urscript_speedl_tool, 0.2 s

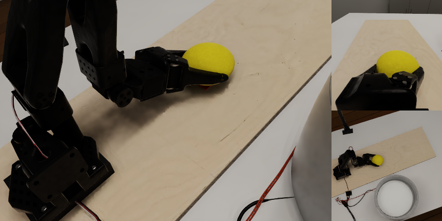R 13 288 343, 69 35 64, 68 -1 -73, 66. Camera 311, -9 76 65, 99 11 0

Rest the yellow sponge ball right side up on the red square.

speedl(in_tool([-0.036, -0.006, 0.004, 0.02, -0.09, 0.00]), a=5)
rq_move(177)
